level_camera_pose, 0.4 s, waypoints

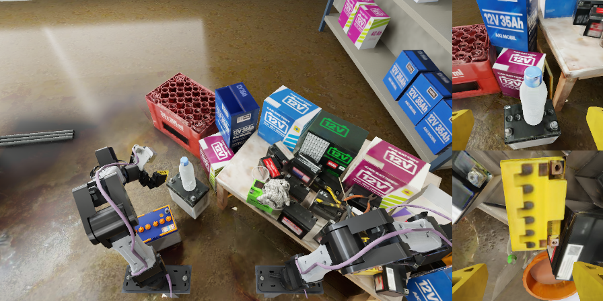R 503 836 178, 3 100 0, 100 -3 -3, 68. L -232 814 493, 66 45 60, 68 0 -74, 93. Camera 989, 2 82 57, 100 -2 0
R626709294503600500600497497068 L442703373566545560568500426093

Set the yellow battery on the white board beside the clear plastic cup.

R624714294500600499600500497067 L442703373566545560568498427094
